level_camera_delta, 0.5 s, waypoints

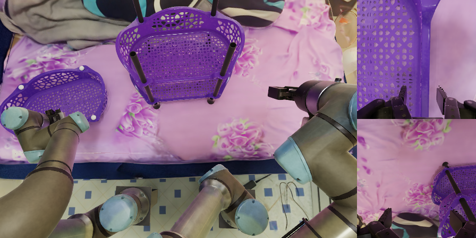R 302 578 244, 4 87 50, -100 1 5, 88. L -569 959 232, -5 99 13, 32 14 -94, 50. Camera 1034, -3 96 27, 100 3 0

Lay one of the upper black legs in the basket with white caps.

L501436503500501500507
